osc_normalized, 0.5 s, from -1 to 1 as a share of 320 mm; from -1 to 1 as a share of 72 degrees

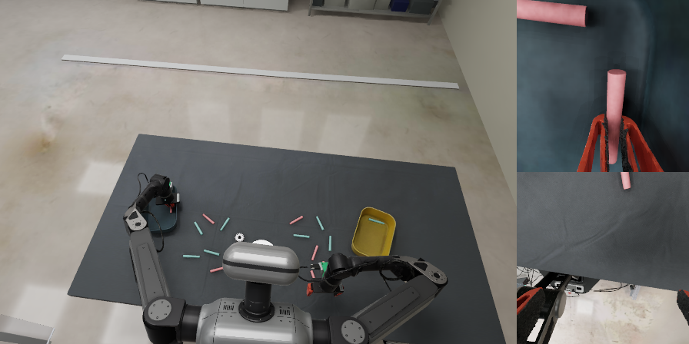R 180 -241 149, -14 5 -99, 11 -99 -7, 97. L 549 459 22, 5 2 -100, 22 -98 -1, 9. Camera -107 -3 1363, 56 4 -83, 9 -100 2

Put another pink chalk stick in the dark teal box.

[0.000, 0.000, 0.000, 0.000, 0.000, 0.000, -1.00, 0.000, 0.000, 0.000, 0.001, 0.000, -0.007, 0.51]
